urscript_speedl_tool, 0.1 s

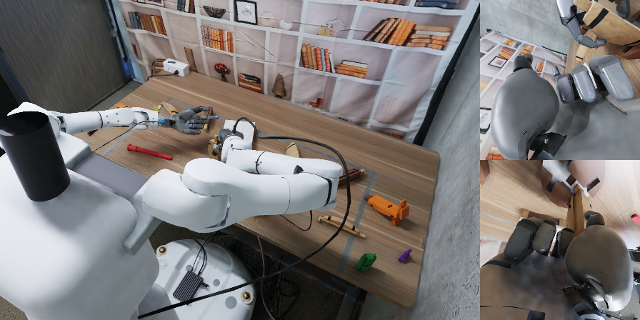R -83 877 866, -24 96 12, -40 1 -92, 33, tips -61 -143 232, -61 -190 232, -28 -136 138, -7 -141 132, 7 -152 120. L -111 782 969, 83 -43 -37, 51 84 18, 47, tips -69 139 222, -69 197 222, -32 148 126, -15 158 120, 5 162 111. Camera 965, 0 73 68, 100 0 0

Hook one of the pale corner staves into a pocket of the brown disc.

speedl(in_tool([0.001, -0.009, -0.001, 0.00, 0.00, 0.00]), a=5) # right
rq_move(255) # right
set_thumb([0.000, 0.000, 0.000]) # right
set_index([0.000, 0.000, 0.000]) # right
set_middle([0.000, 0.000, 0.000]) # right
set_ring([0.000, 0.000, 0.000]) # right
set_little([0.000, 0.000, 0.000]) # right
speedl(in_tool([0.000, 0.000, 0.000, 0.00, 0.00, 0.00]), a=5) # left
rq_move(121) # left
set_thumb([0.000, 0.000, 0.000]) # left
set_index([0.000, 0.000, 0.000]) # left
set_middle([0.000, 0.000, 0.000]) # left
set_ring([0.000, 0.000, 0.000]) # left
set_little([0.000, 0.000, 0.000]) # left
